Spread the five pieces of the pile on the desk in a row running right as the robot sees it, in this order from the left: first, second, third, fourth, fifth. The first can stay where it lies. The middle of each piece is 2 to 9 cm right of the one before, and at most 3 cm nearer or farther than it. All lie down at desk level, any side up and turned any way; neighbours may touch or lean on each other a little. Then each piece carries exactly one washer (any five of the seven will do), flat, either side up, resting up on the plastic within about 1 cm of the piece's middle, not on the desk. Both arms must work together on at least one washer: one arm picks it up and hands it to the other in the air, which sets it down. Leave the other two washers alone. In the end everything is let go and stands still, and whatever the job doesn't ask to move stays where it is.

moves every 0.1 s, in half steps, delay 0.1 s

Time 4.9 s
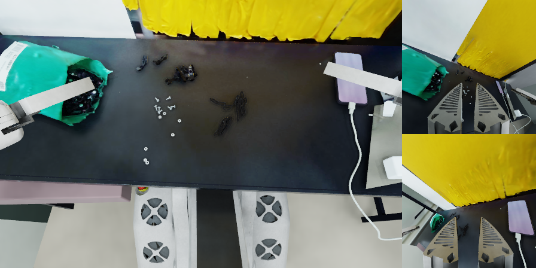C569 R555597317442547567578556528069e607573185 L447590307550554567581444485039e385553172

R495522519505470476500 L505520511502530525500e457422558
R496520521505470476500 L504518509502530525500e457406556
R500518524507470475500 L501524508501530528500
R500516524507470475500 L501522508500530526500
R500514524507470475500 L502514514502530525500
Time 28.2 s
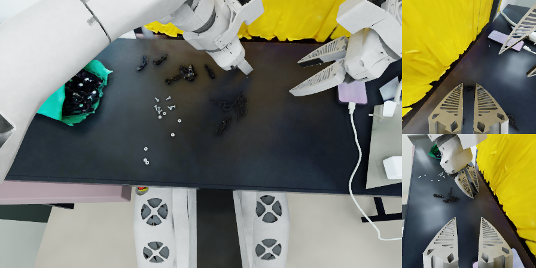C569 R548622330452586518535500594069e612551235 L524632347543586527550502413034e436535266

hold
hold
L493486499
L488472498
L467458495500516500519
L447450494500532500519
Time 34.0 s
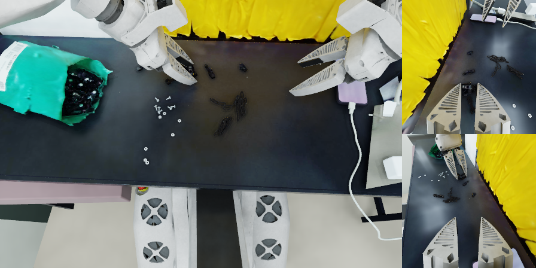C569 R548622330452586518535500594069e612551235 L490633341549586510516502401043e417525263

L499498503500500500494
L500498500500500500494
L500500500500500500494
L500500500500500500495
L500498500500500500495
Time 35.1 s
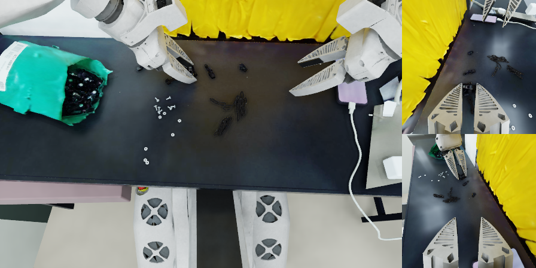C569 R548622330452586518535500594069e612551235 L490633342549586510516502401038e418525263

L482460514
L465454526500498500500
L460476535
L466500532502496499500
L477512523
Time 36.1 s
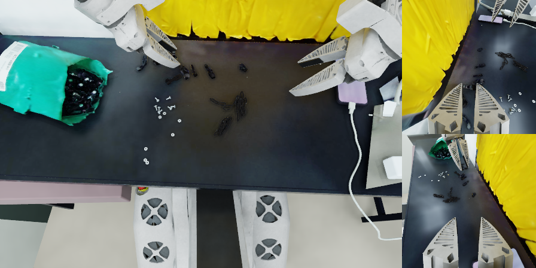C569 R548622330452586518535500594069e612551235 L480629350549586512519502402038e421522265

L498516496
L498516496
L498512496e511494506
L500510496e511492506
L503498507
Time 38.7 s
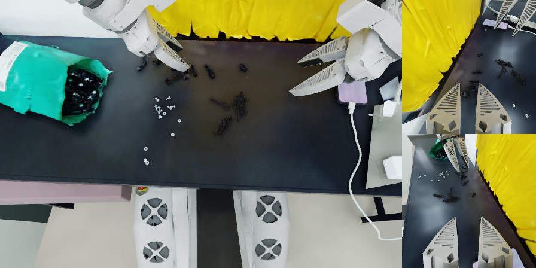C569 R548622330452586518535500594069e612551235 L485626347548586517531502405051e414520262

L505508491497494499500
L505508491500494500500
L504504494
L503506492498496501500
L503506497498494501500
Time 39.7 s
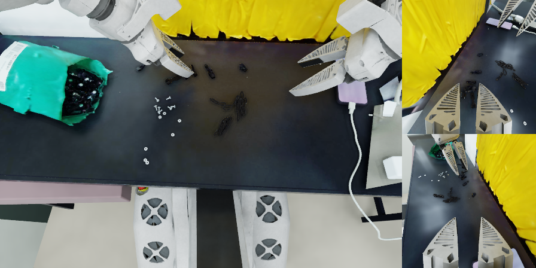C569 R548622330452586518535500594069e612551235 L487628345546587519537501407052e412521261

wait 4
L500504500
L500508500
L500508500
L500510500501498497500
L500512500
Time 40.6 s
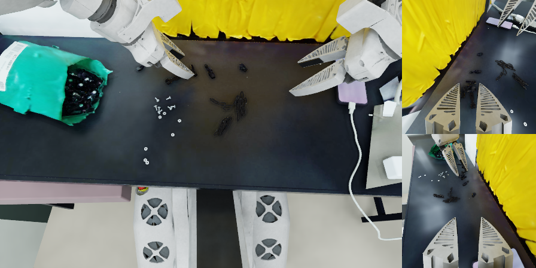C569 R548622330452586518535500594069e612551235 L487629344546587519538501407052e412522261

L497512499
L500508500
L499510503
L499510503
L499508503
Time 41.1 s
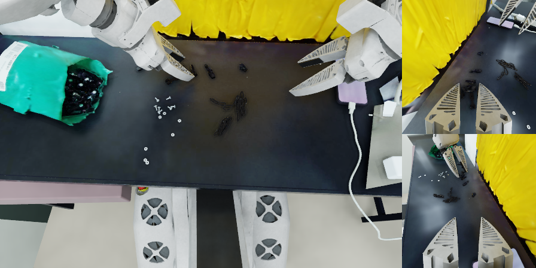C569 R548622330452586518535500594069e612551235 L487631344547586520538500408052e411523261

L498508501
L498506501
L498506501
L498506501
L498506501
L498504501
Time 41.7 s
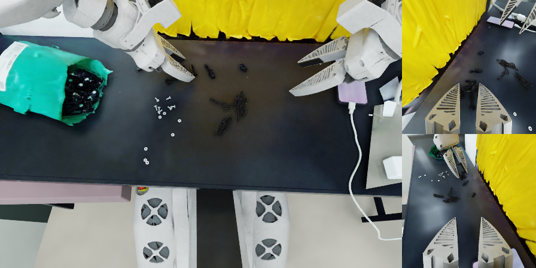C569 R548622330452586518535500594069e612551235 L487632344547586520538500408052e412524261

L496504502
L498504501
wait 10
L500502500
hold
hold
hold
hold
hold
L500500500500500500495
L500500500500500500495
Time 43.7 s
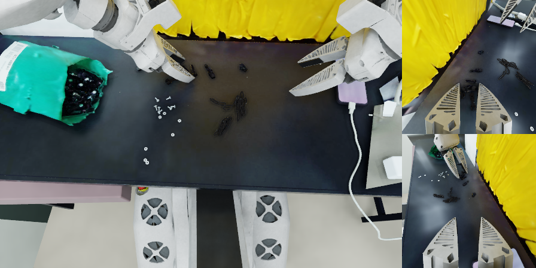C569 R548622330452586518535500594069e612551235 L487633344547586520538501408052e412524261

L500500500500500500494
L500500500500500500494
L500500500500500500495
L500500500500500500494
L500500500500500500494
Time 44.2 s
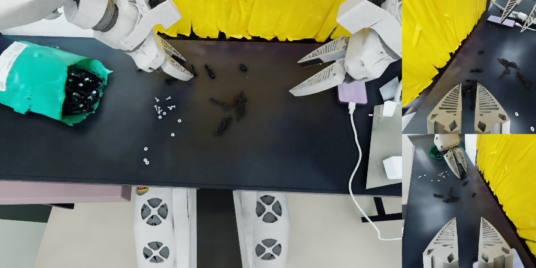C569 R548622330452586518535500594069e612551235 L487633344547586520538501408041e412524261

L500500500500500500494
L500500500500500500495
L500500500500500500495
L500500500500500500507
hold
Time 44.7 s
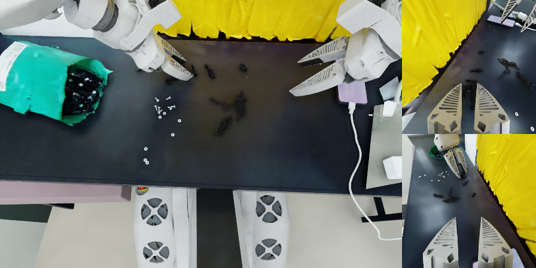C569 R548622330452586518535500594069e612551235 L487633344547586520538501408040e412524261

hold
hold
L500486500
L500474500
L525458502
L550450505
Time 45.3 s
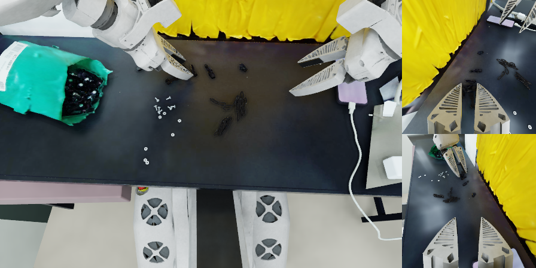C569 R548622330452586518535500594069e612551235 L487631344546586520538501408040e412523261

L570466507
L579490505
L571502504
L560504502
L549504503
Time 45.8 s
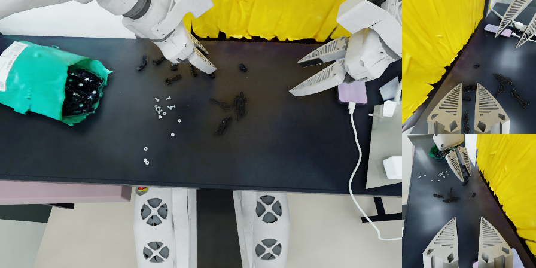C569 R548622330452586518535500594069e612551235 L503628345546586520538501407040e420523265

L542504501
L536504502
L529502501
L517500499
L511502500
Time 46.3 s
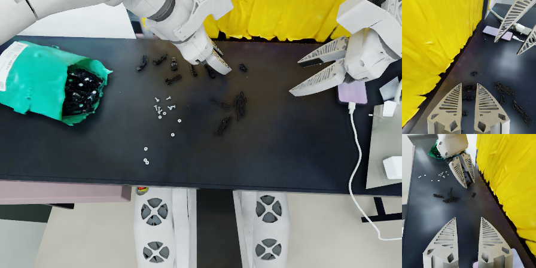C569 R548622330452586518535500594069e612551235 L511629346547586520538501407040e426524267

L509506501
L510506502
L510506502
L510506502
L505504502
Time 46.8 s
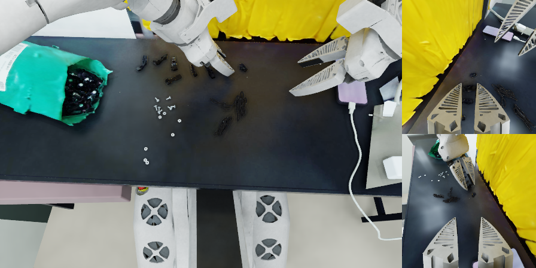C569 R548622330452586518535500594069e612551235 L513631345547586520538500408040e428525267

L503506501
L501508502
L501504502
L499500503
hold
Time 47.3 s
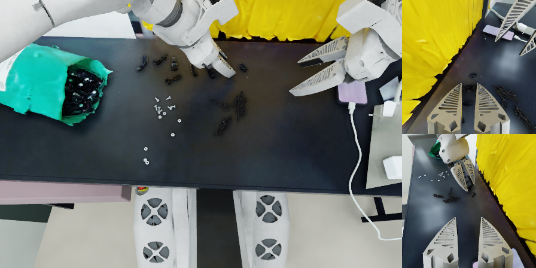C569 R548622330452586518535500594069e612551235 L513632346547586520538500408040e429526267

hold
L498500501501500502514
L498500501501500502511
L500498500500500500506
hold
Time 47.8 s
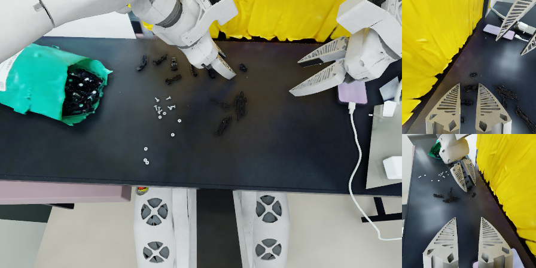C569 R548622330452586518535500594069e612551235 L513632346546586520538501408050e428525267

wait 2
L498484496
L495472493
L474456474501514497500
L455446456502526495500
L439442450504532494462
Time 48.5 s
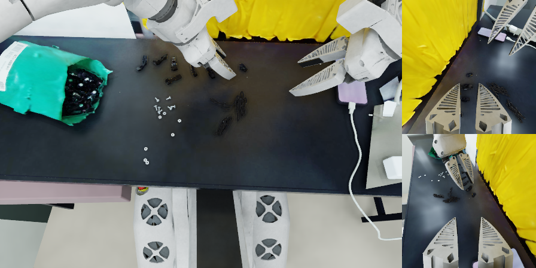C569 R548622330452586518535500594069e612551235 L511626341549586516531500405050e423523266

L438440446504534494462
L441454449504530494480
L443468453505522496505
L451482458503516497500
L452500455501508497500
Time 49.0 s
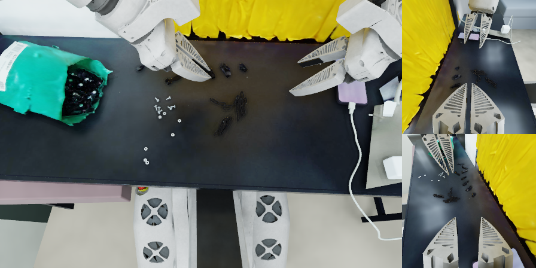C569 R548622330452586518535500594069e612551235 L498615327556583505507502400011e406517258

L451516452
L449526448
L450528445
L449528443
L450528445
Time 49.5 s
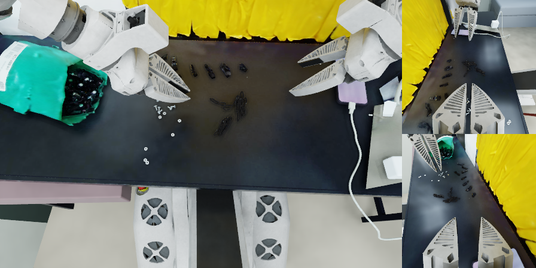C569 R548622330452586518535500594069e612551235 L486619316556582505504503400012e394516248

L450526445
L450528445
L449528448
L453526451
L459522457
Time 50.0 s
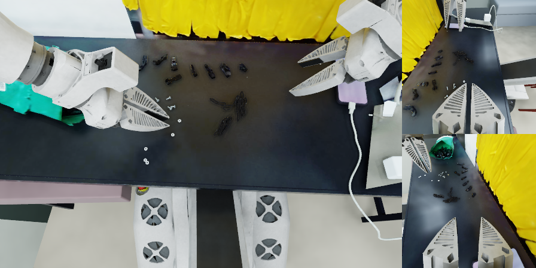C569 R548622330452586518535500594069e612551235 L475624303557582504504503400012e386516237

L467520464
L475516472
L480514478
L484514483
L487514486
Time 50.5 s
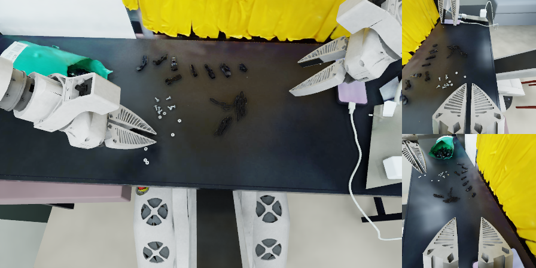C569 R548622330452586518535500594069e612551235 L469628296557582504504502400012e382516230

L490512487
L491512489
L492510491
L493510490
L495508493
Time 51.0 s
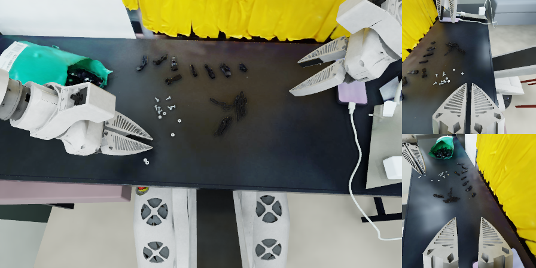C569 R548622330452586518535500594069e612551235 L467630294557582505504502400012e381516229

L498508496
L499510498
L497510499
L497506499
L497504499
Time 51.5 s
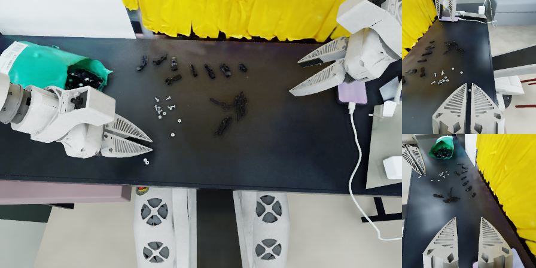C569 R548622330452586518535500594069e612551235 L466631293557582504504502400012e381516228

L499504498e500510496
L499504498
L498510490
hold
L500496504
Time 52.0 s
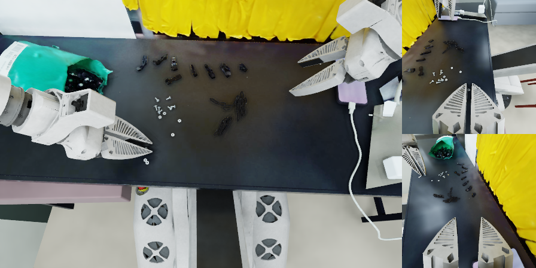C569 R548622330452586518535500594069e612551235 L466632292557582504504502400012e381517228

L500498504
hold
hold
hold
hold
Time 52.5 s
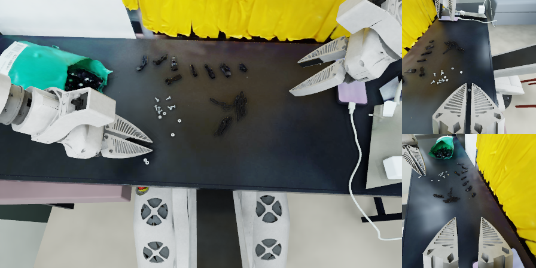C569 R548622330452586518535500594069e612551235 L466632293557582504504502400012e381517228

L500502500
L500504500
L500504500
L500504500
hold
hold
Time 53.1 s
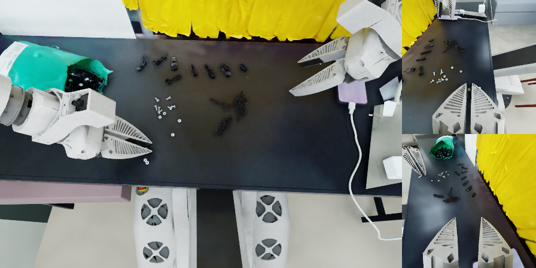C569 R548622330452586518535500594069e612551235 L466632293556582504505502400012e381518228

L503502501
hold
L500502500
L500502500
hold
L500504500
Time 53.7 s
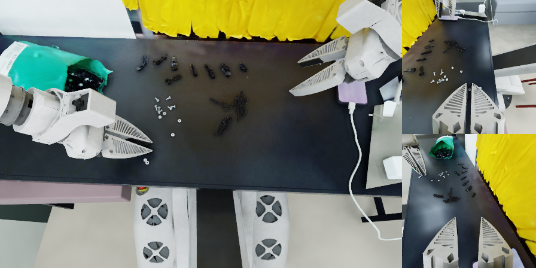C569 R548622330452586518535500594069e612551235 L466633293557582504504502400012e381518228

hold
hold
hold
hold
L500500500499500503494
L500500500499500503494
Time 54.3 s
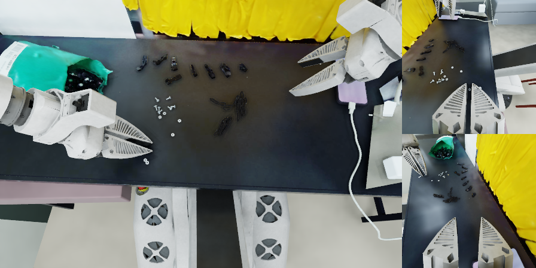C569 R548622330452586518535500594069e612551235 L466633293556583504504502400009e381518228

L500500500
L500500500500500500507
L500498500500500500507
L498498501500500500505
hold
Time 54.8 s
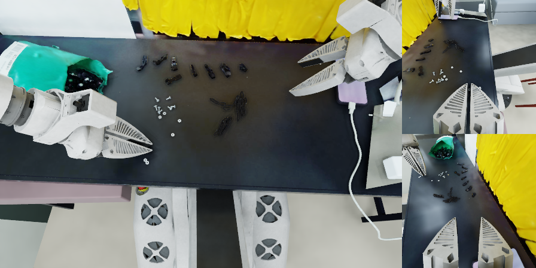C569 R548622330452586518535500594069e612551235 L466633293556583504504502400007e381518228

hold
L496500502500500500505
L496500502500500500505
hold
hold
hold
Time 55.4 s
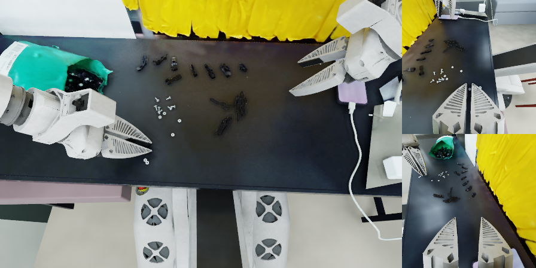C569 R548622330452586518535500594069e612551235 L466633293556583504504502400011e381518228

hold
L500496500
L500492500
L501492502
L503490503
L503492503
L503494503
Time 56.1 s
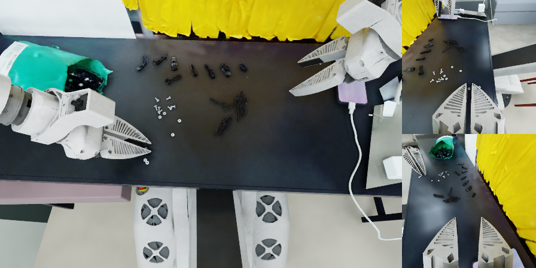C569 R548622330452586518535500594069e612551235 L466632293556583504504502400012e381518228

L503496503
L503496503
L503494503
L503496501
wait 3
L503500501
L503502503
L503504501
L503504501
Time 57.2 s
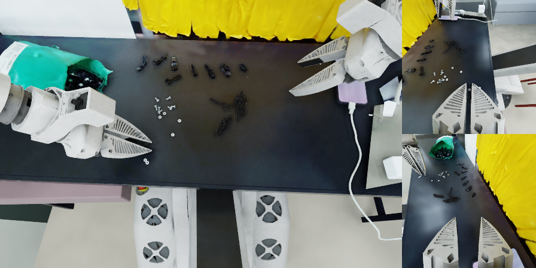C569 R548622330452586518535500594069e612551235 L466632293556583504504502400012e381517228

L500506500
L500506500
L499506498
L499506498
L499506498
L499506498
L499504498
L499504498
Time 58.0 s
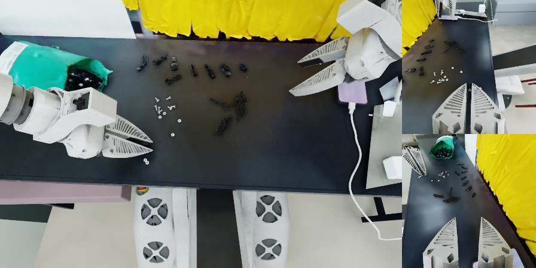C569 R548622330452586518535500594069e612551235 L466632293556583504504502400012e381518228

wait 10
L500502500
hold
hold
hold
hold
hold
L500502500500500500494
L500502500500500500494
hold
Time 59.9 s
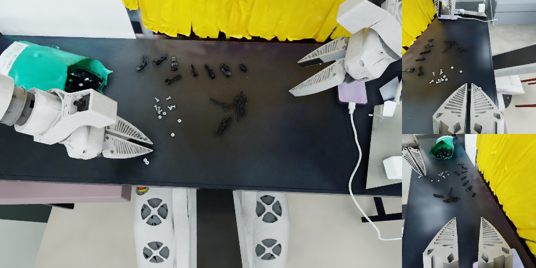C569 R548622330452586518535500594069e612551235 L466633293556583504504502400006e381518228

hold
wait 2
L500484504
L502468510
L509460535500496500500
L515460559502494499500
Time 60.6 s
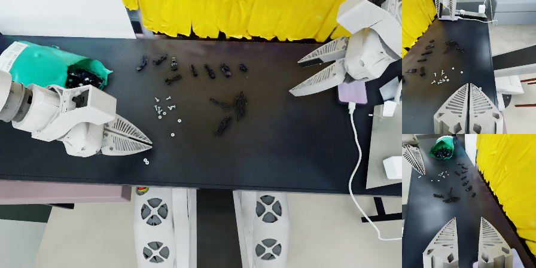C569 R548622330452586518535500594069e612551235 L467630295556583504505502400003e382518230

L515466561502494499500
L519478564499494498500
L520490572499494498500
L524494577500494500500
L518494547
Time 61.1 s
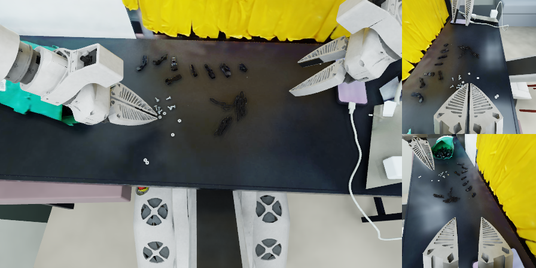C569 R548622330452586518535500594069e612551235 L470627312556583508511502401003e387519238

L517494549502496499500e522516525
L516498563502494499500e530520535
L520506567497494499500
L516502541
L517496549502496499500
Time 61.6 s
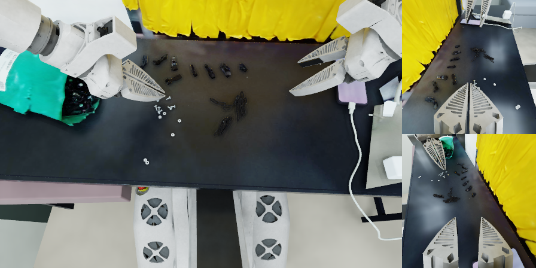C569 R548622330452586518535500594069e612551235 L473627324555583510515502401003e394522247

L518496562502496499500
L522496576502494499500
L520492550
L519494544499498498500
L515496550499496498500
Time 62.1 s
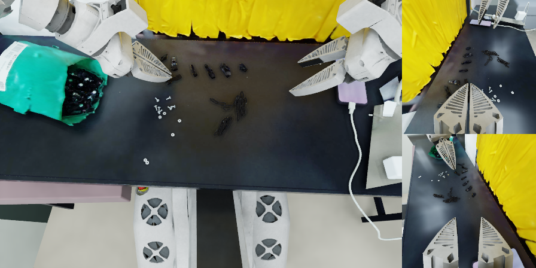C569 R548622330452586518535500594069e612551235 L476628337555583512519502402003e403524255

L519494553
L518494542
L514494533502498499500
L510500524
L506502519
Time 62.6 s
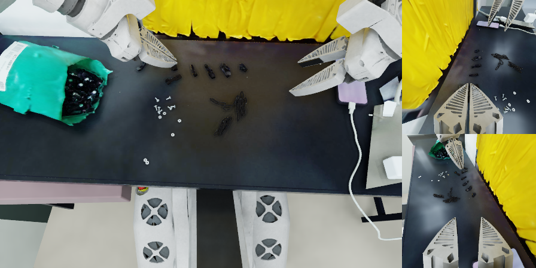C569 R548622330452586518535500594069e612551235 L479628346555582514521502402003e412524261

L507502517
L507502512
L505502511
L505500511
L504498509
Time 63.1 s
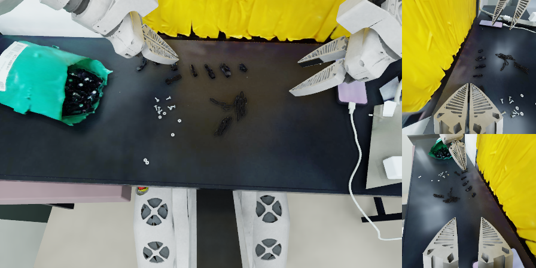C569 R548622330452586518535500594069e612551235 L480630350555582514522502402003e417525263

L504500505
L503504501
hold
hold
hold
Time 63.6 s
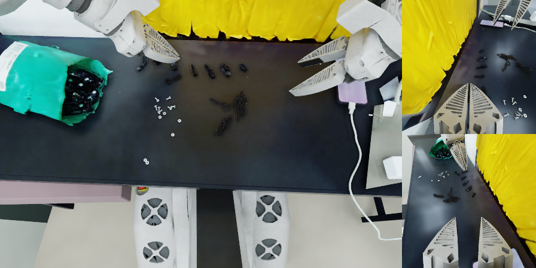C569 R548622330452586518535500594069e612551235 L481631351555582514522503402003e420525264

hold
L499500498500498500510
L499500498500498500510
L498500501500500500507
hold
L503498501
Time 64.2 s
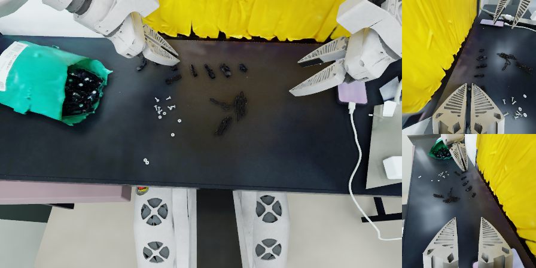C569 R548622330452586518535500594069e612551235 L480631351555582514522502402011e419525264

hold
hold
L498484496
L500470489
L499452463501492497500
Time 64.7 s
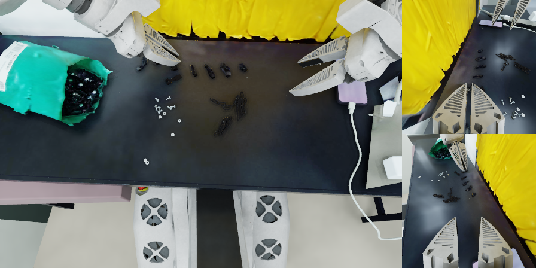C569 R548622330452586518535500594069e612551235 L481630350555583514521502402012e416525262

L498442440501486493500
L491444413499484494500
L485448404499482494500
L486474408500488496500
L486502412499492498500
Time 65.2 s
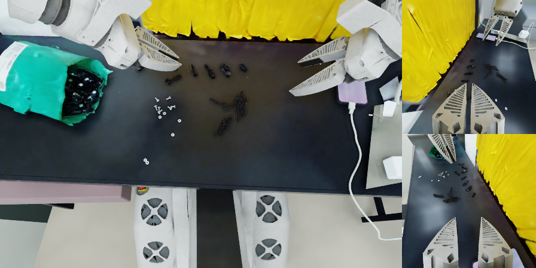C569 R548622330452586518535500594069e612551235 L482615334558579522532503405012e395521247

L492510425499494498500
L495524433
L496540434
L498544435
L500540439
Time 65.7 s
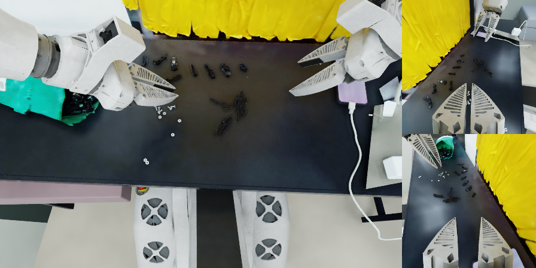C569 R548622330452586518535500594069e612551235 L481619317558578524536503407012e385521235

L502536445
L502530454
L501526462
L501520471
L501516478
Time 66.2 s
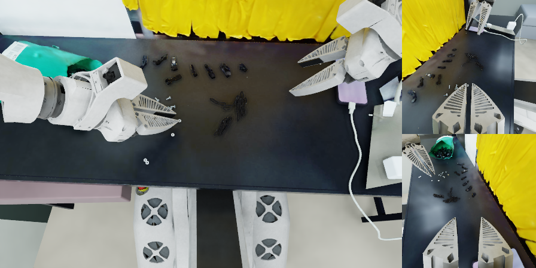C569 R548622330452586518535500594069e612551235 L481626306557578524536503407012e382522229

L503516481e498516490
L503514486e499516492
L501520482
L503514486
L502510490
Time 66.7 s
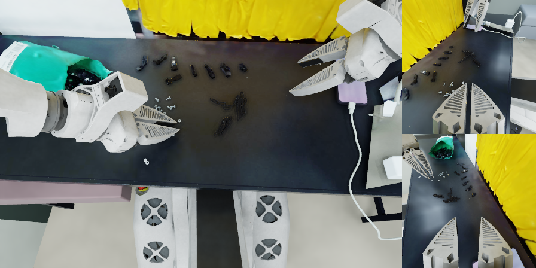C569 R548622330452586518535500594069e612551235 L481629303558578524536502407012e382524227

L501508493
L500510496
L499510498
L500508500
L501506502
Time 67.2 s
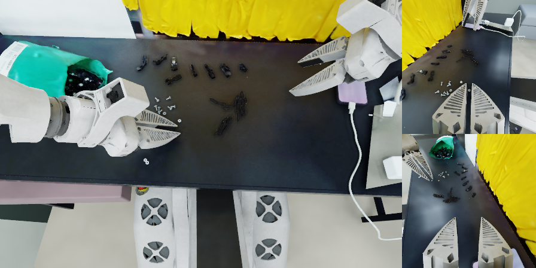C569 R548622330452586518535500594069e612551235 L481631302558578524535502407012e382525227

hold
hold
hold
hold
hold
hold
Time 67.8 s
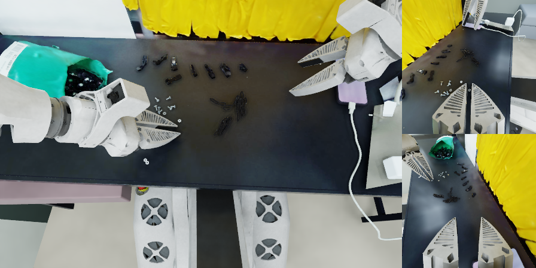C569 R548622330452586518535500594069e612551235 L481632302558578524536502407012e382525227

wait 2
L498502501
L497504499
L499504498
hold
L498502501
L500504500
hold
